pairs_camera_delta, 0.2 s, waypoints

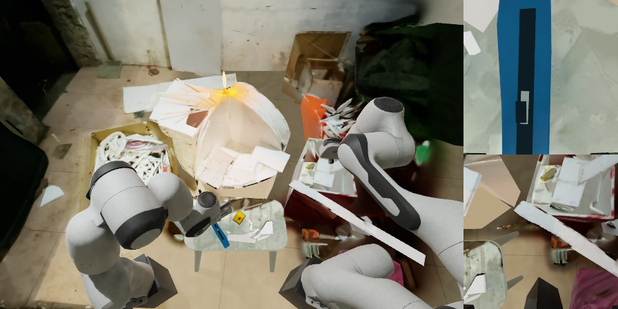R 393 26 861, -1 54 84, 100 8 -5, 78. L -90 315 1136, 0 54 84, -84 45 -29, 58. Camera 1154, 1 -53 -85

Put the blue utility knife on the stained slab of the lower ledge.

R: position x=+0 y=+0 z=+0 rotation rx=+0.4 ry=-0.2 rz=+0.0 | L: position x=+7 y=+5 z=+12 rotation rx=+0.1 ry=-0.8 rz=-0.9 grip=-1
